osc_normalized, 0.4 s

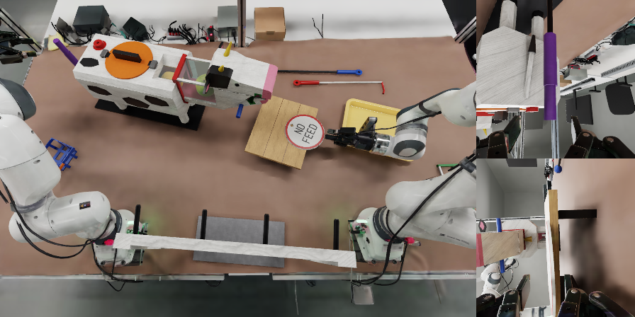R 372 -369 100, 28 95 -12, -4 -11 -99, 40. L 624 794 368, 38 -82 -42, 91 42 1, 59. Camera -85 10 1040, 35 2 -94, 0 -100 -2

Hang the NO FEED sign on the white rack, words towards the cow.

[0.000, 0.002, 0.000, 0.000, 0.000, 0.000, 0.05, 0.000, 0.000, 0.000, 0.000, 0.000, 0.000, -0.39]
